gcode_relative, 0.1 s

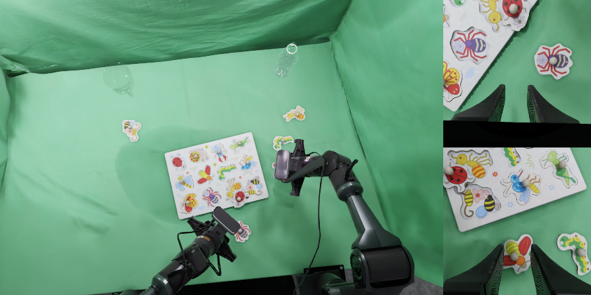R 357 -203 63, 13 41 -90, 98 -21 5, 26. L 190 12 67, 21 -20 -96, -72 -69 -1, 28. Camera 251 -7 1037, 19 -2 -98, -10 -100 0

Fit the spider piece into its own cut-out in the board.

T1 G91 G1 X-0.7 Y0.3 Z-5.8 A0.1 B0.4 C-0.1 S27.5
T2 G91 G1 X-4.4 Y-15.3 Z-3.8 A-0.6 B-0.4 C-1.2 S28.4
